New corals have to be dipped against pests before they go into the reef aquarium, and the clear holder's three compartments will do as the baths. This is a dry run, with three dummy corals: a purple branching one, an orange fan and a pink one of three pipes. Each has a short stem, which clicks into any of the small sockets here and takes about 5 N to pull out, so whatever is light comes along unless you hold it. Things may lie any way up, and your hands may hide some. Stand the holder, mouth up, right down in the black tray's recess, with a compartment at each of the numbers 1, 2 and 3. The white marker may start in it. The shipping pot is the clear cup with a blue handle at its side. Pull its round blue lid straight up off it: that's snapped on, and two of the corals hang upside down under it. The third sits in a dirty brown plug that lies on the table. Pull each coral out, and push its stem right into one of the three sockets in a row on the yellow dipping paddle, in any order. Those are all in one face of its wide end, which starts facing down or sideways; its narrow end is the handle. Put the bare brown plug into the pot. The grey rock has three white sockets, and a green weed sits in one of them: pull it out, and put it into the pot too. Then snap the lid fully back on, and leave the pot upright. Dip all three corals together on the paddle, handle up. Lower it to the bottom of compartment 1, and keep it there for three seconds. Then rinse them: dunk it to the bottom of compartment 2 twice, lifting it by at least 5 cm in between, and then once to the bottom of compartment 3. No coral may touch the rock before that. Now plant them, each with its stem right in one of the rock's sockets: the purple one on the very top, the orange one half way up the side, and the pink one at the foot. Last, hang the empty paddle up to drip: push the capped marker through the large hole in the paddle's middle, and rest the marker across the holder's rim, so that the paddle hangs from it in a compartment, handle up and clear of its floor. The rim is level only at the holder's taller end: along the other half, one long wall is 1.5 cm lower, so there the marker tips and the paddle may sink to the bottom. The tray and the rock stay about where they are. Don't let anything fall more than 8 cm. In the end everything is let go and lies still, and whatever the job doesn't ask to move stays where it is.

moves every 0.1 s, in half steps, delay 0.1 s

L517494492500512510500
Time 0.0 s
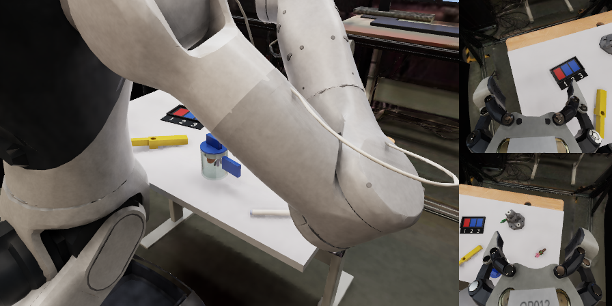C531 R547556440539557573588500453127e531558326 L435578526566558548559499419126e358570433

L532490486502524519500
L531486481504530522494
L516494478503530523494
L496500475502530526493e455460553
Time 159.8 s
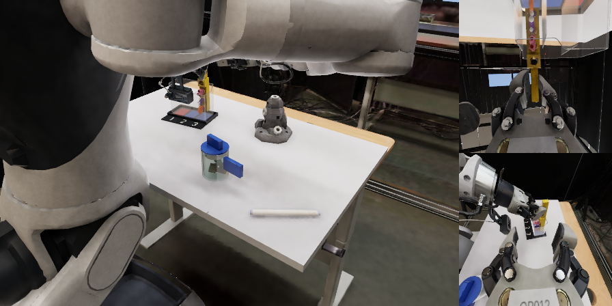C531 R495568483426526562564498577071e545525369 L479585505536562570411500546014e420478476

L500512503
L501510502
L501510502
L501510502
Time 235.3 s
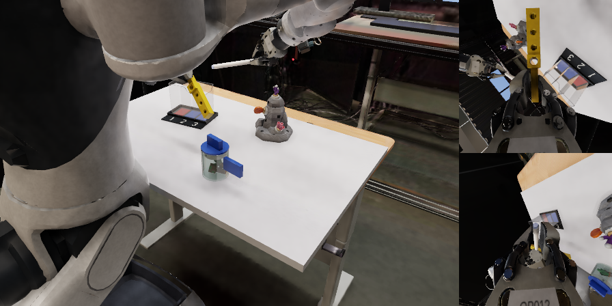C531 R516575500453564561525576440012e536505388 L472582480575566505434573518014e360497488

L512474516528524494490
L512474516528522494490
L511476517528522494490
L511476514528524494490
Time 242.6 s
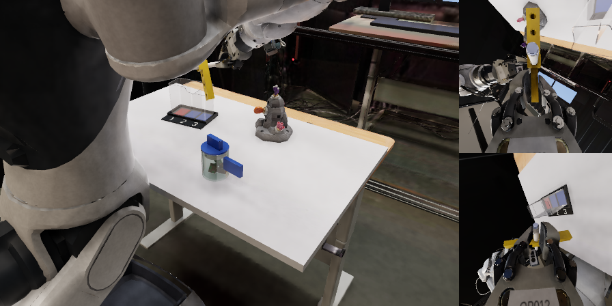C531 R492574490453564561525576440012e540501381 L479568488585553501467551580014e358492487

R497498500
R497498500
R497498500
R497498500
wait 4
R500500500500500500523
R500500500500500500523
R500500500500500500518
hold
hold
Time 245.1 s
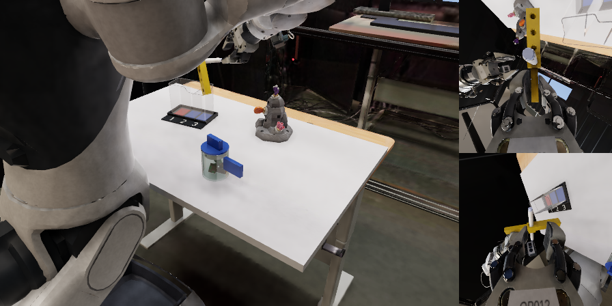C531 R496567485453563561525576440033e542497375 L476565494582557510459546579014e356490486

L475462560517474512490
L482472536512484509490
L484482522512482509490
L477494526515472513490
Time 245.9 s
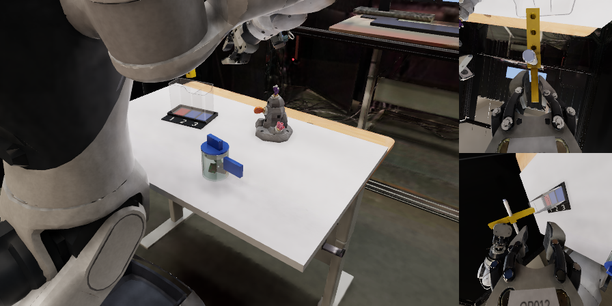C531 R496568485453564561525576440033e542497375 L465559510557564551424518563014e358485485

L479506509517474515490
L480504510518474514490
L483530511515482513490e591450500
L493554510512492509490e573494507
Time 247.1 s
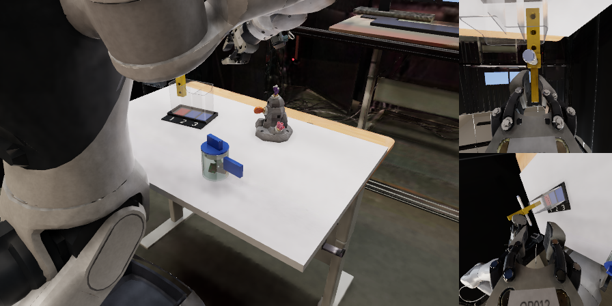C531 R496568485453564561525576440033e542497375 L460577513536562570411500545014e388481488

L500516503e535484490
L501510504
L498510504
L498514501
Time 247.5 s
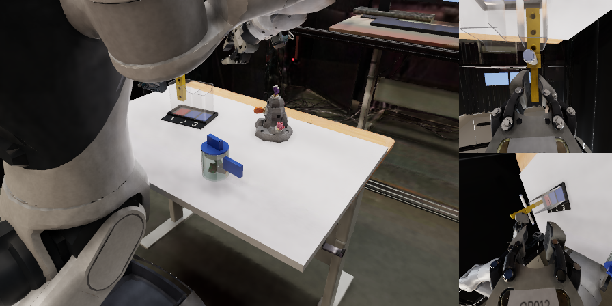C531 R496568485453564561525576440033e542497375 L460580513536562570411500545014e392480487

L498512501e525492493
L500506503e522488493
L501498504
L499498506
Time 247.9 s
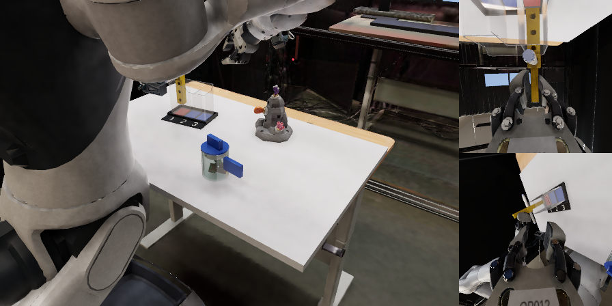C531 R496568485453564561525576440033e542497375 L460582512535562570411500545014e395479487

hold
hold
L501504502
L501510502
L500510500
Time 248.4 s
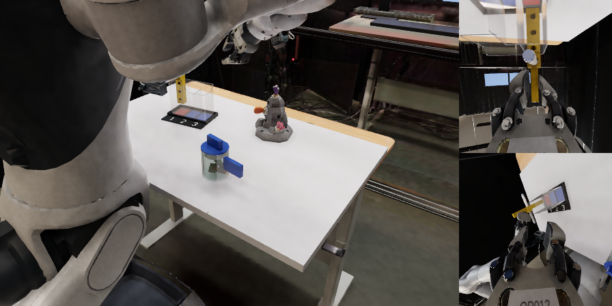C531 R496568485453564561525576440033e542497375 L460583513535562570411500545014e396480487

L498512501
L498512501e518502497
L498510501e519498495
L500510503
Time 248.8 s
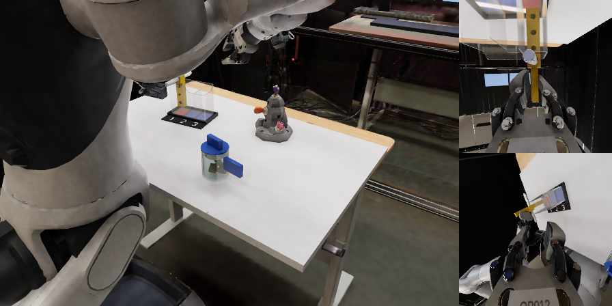C531 R496568485453564561525576440033e542497375 L460585513536562570411500545014e397481487

L500510503
L498510501
L499506498
L500500500
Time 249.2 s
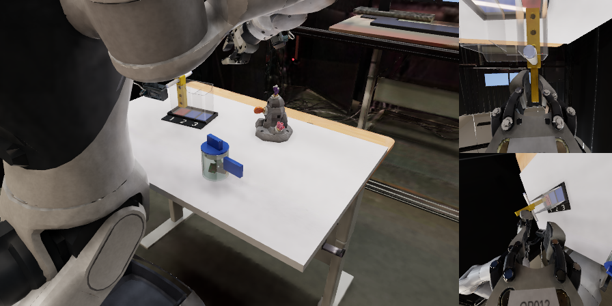C531 R496568485453564561525576440033e542497375 L460586513536561571411500545014e399481487

hold
hold
hold
L500500500502500499527
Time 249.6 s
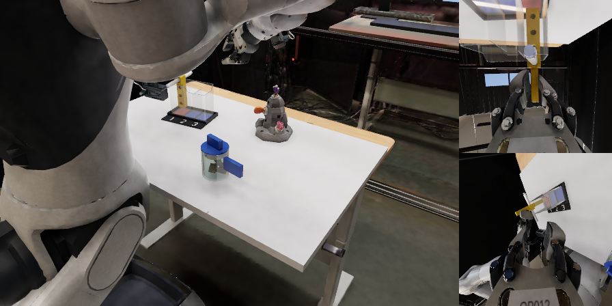C531 R496568485453564561525576440033e542497375 L460586513536561571411500545014e399481486

L500500500502500499527
L499502498500500500521
L499502498500500500505
hold
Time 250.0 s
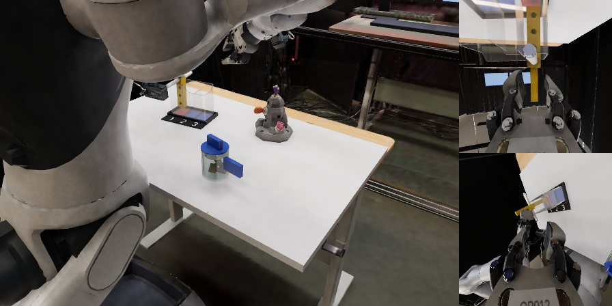C531 R496568485453564561525576440033e542497375 L460586514536561571411500545039e399481486

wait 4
L491486482
L482468463
L477454447
L475448441
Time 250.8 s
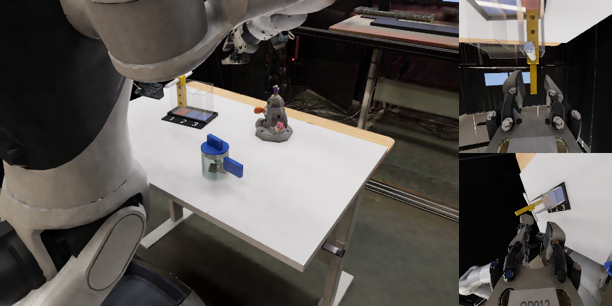C531 R496568485453564561525576440033e542497375 L457582509535561571411500545039e397479486

L486468463
L499486488
L501496502
hold
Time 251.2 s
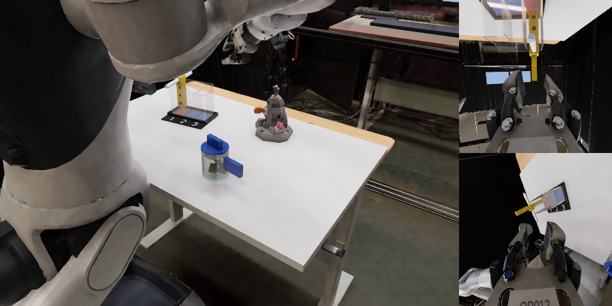C531 R496568485453564561525576440033e542497375 L454577503536561571411500545039e394476485

hold
hold
hold
hold
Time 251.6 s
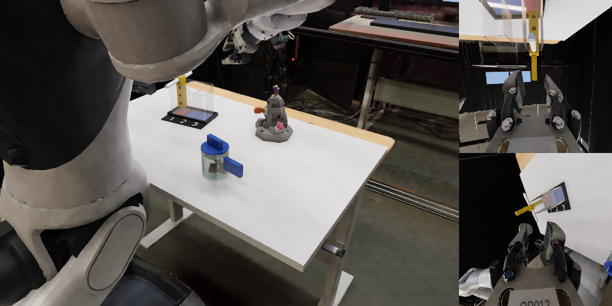C531 R496568485453564561525576440033e542497375 L454577503536561571411500545039e394476485

hold
hold
hold
hold
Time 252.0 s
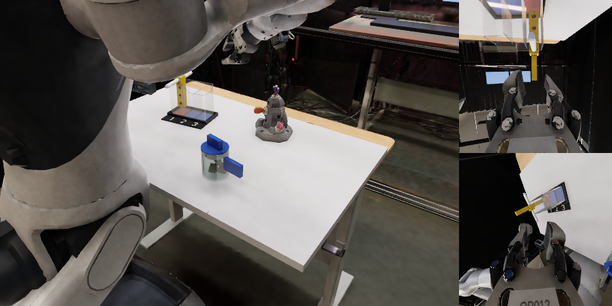C531 R496568485453564561525576440033e542497375 L454577503536561571411500545039e394476485

hold
hold
hold
hold
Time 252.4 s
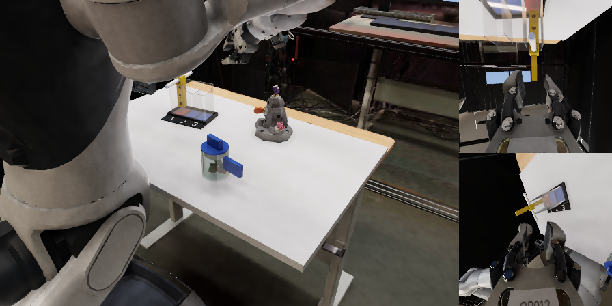C531 R496568485453564561525576440033e542497375 L454577503536561571411500545039e394476485

done
